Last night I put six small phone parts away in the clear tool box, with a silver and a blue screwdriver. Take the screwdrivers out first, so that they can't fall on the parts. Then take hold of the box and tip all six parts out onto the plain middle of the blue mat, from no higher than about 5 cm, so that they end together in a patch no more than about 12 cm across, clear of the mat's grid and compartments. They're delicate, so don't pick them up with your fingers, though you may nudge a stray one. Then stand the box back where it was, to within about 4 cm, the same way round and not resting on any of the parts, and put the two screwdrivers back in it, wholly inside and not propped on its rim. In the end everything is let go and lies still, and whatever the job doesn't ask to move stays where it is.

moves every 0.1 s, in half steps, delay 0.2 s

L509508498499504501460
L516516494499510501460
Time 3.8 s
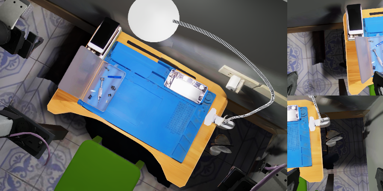C582 R566671222526589538584499445090 L418670319526588540583501444090

L536536489497520505460
L551550485497530508476
L562558483495536510485
L562560485498538510500
L552552492499532508500
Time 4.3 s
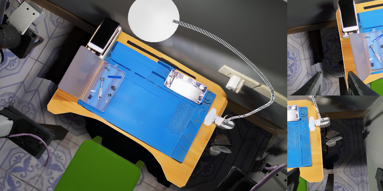C582 R566671222526589538584499445090 L425678316528590533574501433028

L553552491499532508500
L556552491499534508500
L553550491498532510500
L553554491498534510500
L556556488498534510500
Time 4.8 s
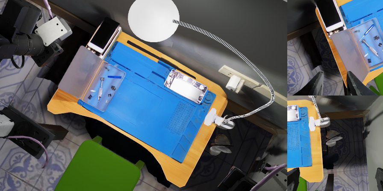C582 R566671222526589538584499445090 L436689313529593524557503418027

L550552488498532510500
L553556485498534510500
L555558486498536510500
L549554486497532508500
L552556486495534510500
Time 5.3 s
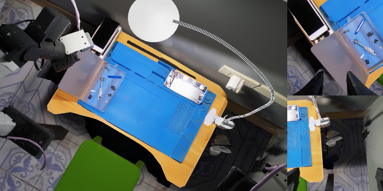C582 R566671222526589538584499445090 L448700310528595514536504407027

L555558484495536510500
L552552481495534507500
L555554481495536507500
L558552481495536507500
L554548482494534505500
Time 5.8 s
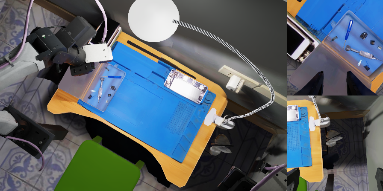C582 R566671222526589538584499445090 L457711307524597507518503402027

L552548483496530504500
L545540487496526501500
L542538490496524501500
L532526491496518498500
L523524493496512498500
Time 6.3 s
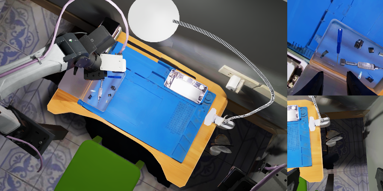C582 R566671222526589538584499445090 L465722305519598501500501400027

L517520493496508498500
L513526491494508500500
L508530488494506502500
L504528486494506502500
L501524486494506502500
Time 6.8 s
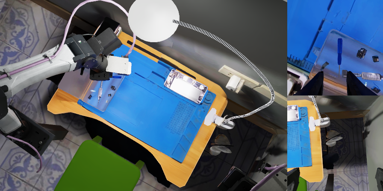C582 R566671222526589538584499445090 L469726306520598501496502400027

L498526486494504502500
L498528486494504502500
L497530484493504504500
L498524486493504504500
L498518486493504504500
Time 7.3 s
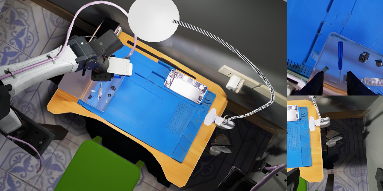C582 R566671222526589538584499445090 L469729305521598501495502400027

L497514484493502504500
L494512484493502504500
L494514484493502504500
L494514484493502504500
L494512484493502504500
L494512484493502504500
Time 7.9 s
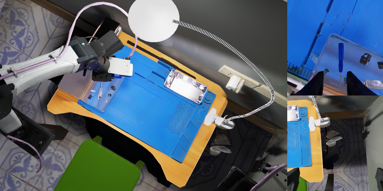C582 R566671222526589538584499445090 L469730306521598501495502400027

L494512484493502504500
L494512484493502504500
L494510484493502504500
L494510484493502504500
L494510484493502504500
L495510486493502504500
L495510486493502504500
L495508488494502502500
L495506491
L496506493
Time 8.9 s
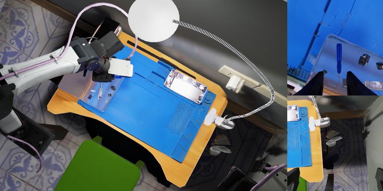C582 R566671222526589538584499445090 L470730305521598500494501400027

L496504493
L498504494
L498504494
L498504494
L498502494
L496504493
L498504494
L498502494
L498502494
L499502496
L498502494
L498510494
L496518493
L498534491
L501544492499498501500
L503548495
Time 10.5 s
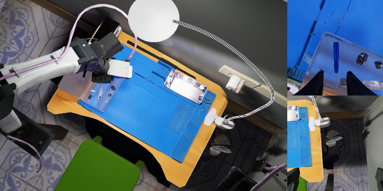C582 R566671222526589538584499445090 L468733303520598498494500400027

L504544499
L505536503
L507530505
L507522505
L505516503
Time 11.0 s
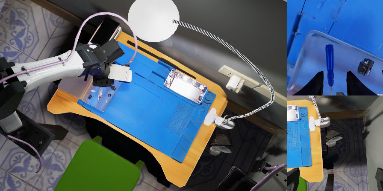C582 R566671222526589538584499445090 L468741302519598498493499400027

L503514500
L499514499
L497514497497498503473
L497514497497498503473
L495516497498498504490
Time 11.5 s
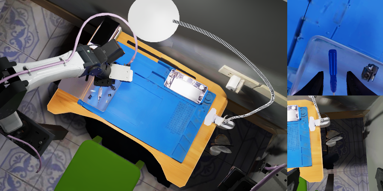C582 R566671222526589538584499445090 L469741303521598499493500400010

L495516497498498504492
L493516495497498505492
L493516495497498505492
L496502498
L499490499
L501456501
L507422505
L515396514500496500492
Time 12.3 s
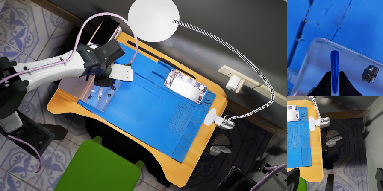C582 R566671222526589538584499445090 L470739303520598498493499400008

L517382519500494500492
L525402534500488500492
L534428547500484503492
L522466537497484505492
L516514539495484510492
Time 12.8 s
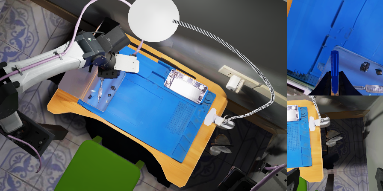C582 R566671222526589538584499445090 L478722309524597501495502400008

L513540545494484511492
L524538554498484507492
L526548554500488503492
L523556547503490500492
L516548539503492500492
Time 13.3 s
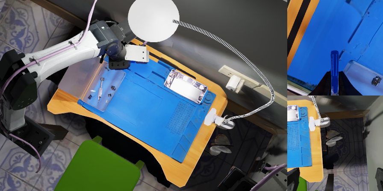C582 R566671222526589538584499445090 L484729316520598498501498400008

L512550532504494499492
L510548526506494498492
L507540523507494496492
L500538518504494499492
L498530515503494500492
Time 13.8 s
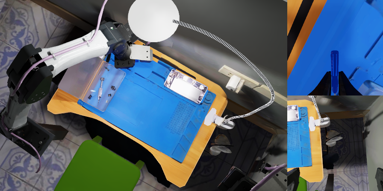C582 R566671222526589538584499445090 L486740319520598498502498400008

L498522515
L496518517503494500492
L498518515
L498518515503494500514
L496518517503494500514
L498516515503496500512
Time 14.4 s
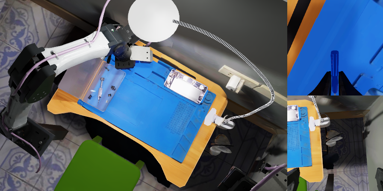C582 R566671222526589538584499445090 L486741319520598498502498400010

L497518524507494502500
L497518524507494502500
L497518524507494502500
L498504525507494502500
L501492528507494502500
L504458529507494502500
L505426530507494502500
L496408520504488502506
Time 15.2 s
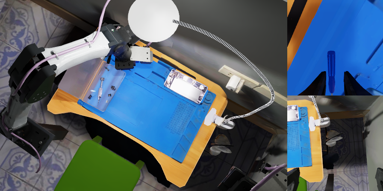C582 R566671222526589538584499445090 L487740319521598498502497400021

L483406507503482503506
L464426489501468507500
L459430483503458503500
L459438480506450500500
L456452477506444500500
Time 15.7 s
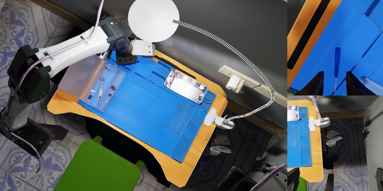C582 R566671222526589538584499445090 L486730319519598500513497401026

L465464478507442499500
L467470478509440498500
L470468484510440496500
L470466487512438495500
L471464488510438494500
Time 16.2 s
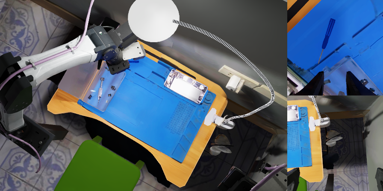C582 R566671222526589538584499445090 L476727310514599504545497411026

L470466487510438494500
L468468485512438495500
L467470484510438496500
L467470484510436496500
L465470485510436496500
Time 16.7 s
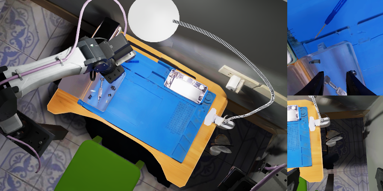C582 R566671222526589538584499445090 L470726305512599509570498428026

L463472485511436498500
L460472482511436498500
L459474483511438498500
L459476483510438499500
L460488488510444499500
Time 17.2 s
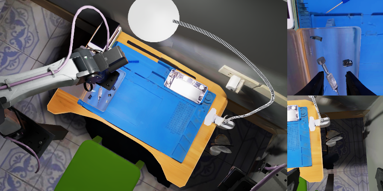C582 R566671222526589538584499445090 L465725298508599514590499456026

L462500491508450501500
L470500497508464501500
L483500505510474499500
L492500512511482498500
L492502512511488498500
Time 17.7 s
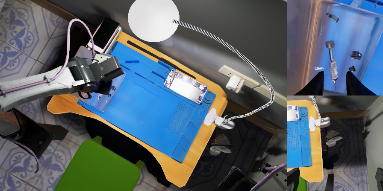C582 R566671222526589538584499445090 L460727294502599515598501479026

L494504511511490498500
L494502511510492499500
L495502512510494499500
L496502514510494499500
L495506512508496501500
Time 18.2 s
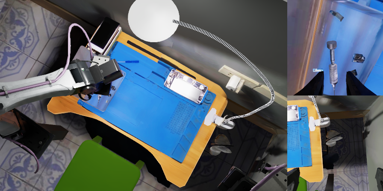C582 R566671222526589538584499445090 L459730294503599516599500483026

L495502512510496502500
L492498512510496502500
L492496512508496503500
L491496511508496503500
L491496511508496503500
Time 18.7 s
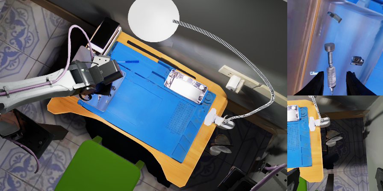C582 R566671222526589538584499445090 L460731294504599516599498483026

L491496511508496503500
L491496511507496505500
L491494511507496505500
L491494511507496505500
L491494511507496505500
L491494511507496505500
L491494511507496505500
L492494509507496505500
